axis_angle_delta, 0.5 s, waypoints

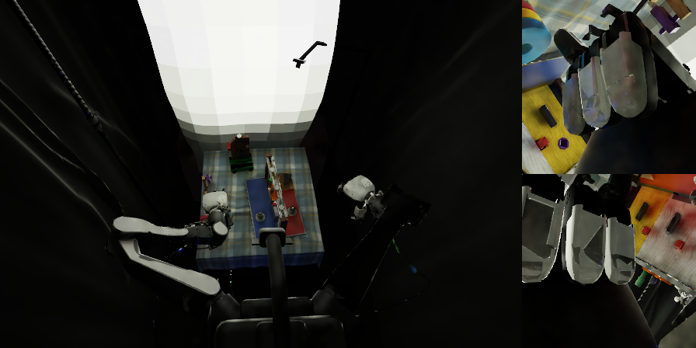R 362 -324 124, -6 46 -89, -94 -33 -11, 86, tips 37 131 72, 41 19 87, 26 79 3, 39 82 -12, 57 74 -22. L 360 161 59, 11 -40 -91, 97 26 0, 60, tips 20 -116 83, 22 -34 89, 19 -76 14, 35 -76 4, 52 -75 -7. Camera -126 46 1162, 52 -3 -85, -4 -100 1

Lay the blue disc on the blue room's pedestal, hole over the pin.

right position: 0.0 0.0 0.0; gripper: 8.8; thumb: 0.0 -0.1 0.0; index: 0.0 0.0 0.0; little: 0.0 0.0 0.0
left position: 0.0 -0.1 -0.3; rotation: 0.65 -0.14 0.74 0.6; gripper: 2.3; thumb: 0.2 1.0 -0.1; index: 0.1 -0.9 -0.2
